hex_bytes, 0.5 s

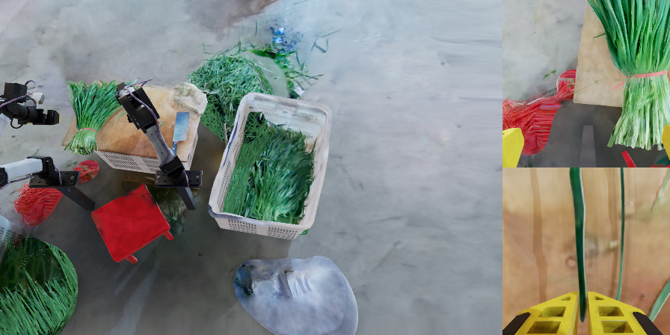R -527 1306 896, -2 99 10, 100 2 1, 6. L -886 1138 801, 1 91 41, 100 0 0, 94. Camera 1703, 0 89 45, 100 0 0

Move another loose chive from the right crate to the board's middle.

7FB8037FF800800800F6A800800800800800800013
